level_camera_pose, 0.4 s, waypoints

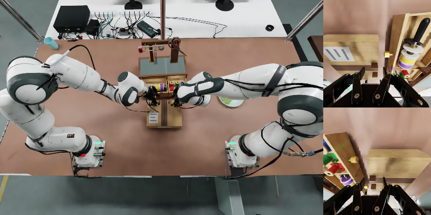R 63 925 413, -48 88 -1, 1 0 -100, 62. L -34 923 421, 50 87 1, 1 -2 100, 63. Camera 1027, -1 93 37, 100 1 0
R516731353452588499501500400062 L492731355550587501501498600063

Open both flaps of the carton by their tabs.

R511735355450587500499500400062 L494734355550587500501500600062
